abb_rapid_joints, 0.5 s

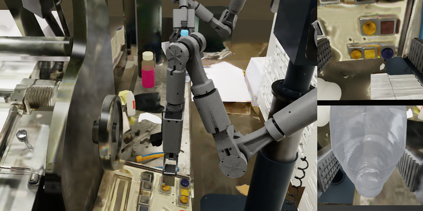R joints -85 77 124 -112 94 115 -60, 346 -253 150, -3 81 -59, 100 3 -1, 56. L joints 42 92 -98 -108 -23 150 -27, 382 425 108, 1 0 -100, -6 -100 -1, 81. Camera 381 1021 699, 5 -84 -55, -100 -6 0
T_ROB_R: MoveAbsJ [-84.9,77.3,123.7,-112.5,94.2,114.6,-60.3], vmax, fine, tool0;
T_ROB_R: g_MoveTo 55.8;
T_ROB_L: MoveAbsJ [41.9,92.2,-97.9,-108.3,-22.8,150.3,-27.5], vmax, fine, tool0;
T_ROB_L: g_MoveTo 80.6;

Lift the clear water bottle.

T_ROB_R: MoveAbsJ [-77.9,77.1,124.0,-119.9,97.8,116.1,-46.0], vmax, fine, tool0;
T_ROB_R: g_MoveTo 46.5;
